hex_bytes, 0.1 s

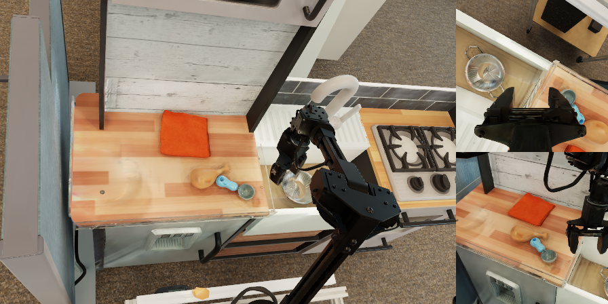R 325 674 348, 6 96 -26, -80 -11 -59, 49. Camera 876, 25 84 47, 96 -29 0

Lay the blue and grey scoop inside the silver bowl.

7958D480E86E8567A3000
